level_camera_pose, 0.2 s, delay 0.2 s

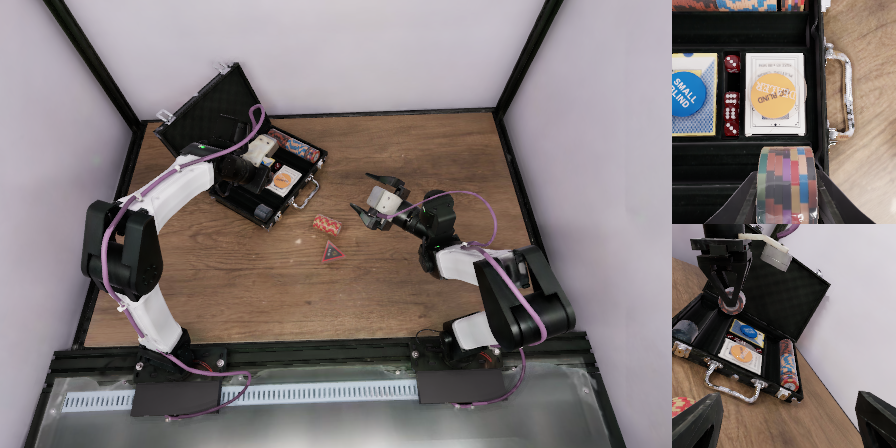R 51 724 488, -80 5 59, 47 -57 68, 69. L -190 791 578, 31 84 44, 84 -2 -54, 24. Camera 923, -1 87 49, 100 1 0
R513681372420505559547443568069 L452698394531584544584498446024

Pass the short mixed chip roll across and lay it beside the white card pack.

R527684371439525575569471566070 L449718397524590537584500446012
